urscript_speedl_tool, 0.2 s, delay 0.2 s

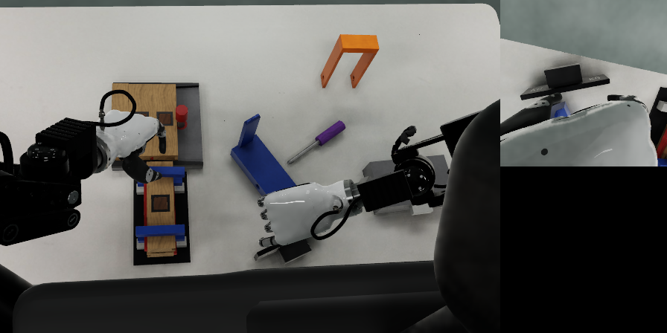R 173 815 235, -5 99 -14, -95 -8 -29, 57, tips -36 106 225, -28 178 203, -40 120 159, -60 125 150, -80 130 142. L -35 757 329, 60 79 -9, 11 3 99, 37, tips 36 119 224, 31 172 207, 41 123 159, 61 128 151, 82 134 144. Camera 879, 13 91 40, 99 -14 0

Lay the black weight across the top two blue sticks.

speedl(in_tool([0.028, -0.032, 0.013, 0.09, -0.04, -0.16]), a=5) # right
rq_move(92) # right
set_thumb([0.000, 0.000, 0.000]) # right
set_index([0.000, 0.000, 0.000]) # right
set_middle([0.000, 0.000, 0.000]) # right
set_ring([0.000, 0.000, 0.000]) # right
set_little([0.000, 0.000, 0.000]) # right
speedl(in_tool([0.000, 0.000, 0.000, 0.00, 0.00, 0.00]), a=5) # left
rq_move(137) # left
set_thumb([0.000, 0.000, 0.000]) # left
set_index([0.000, 0.000, 0.000]) # left
set_middle([0.000, 0.000, 0.000]) # left
set_ring([0.000, 0.000, 0.000]) # left
set_little([0.000, 0.000, 0.000]) # left
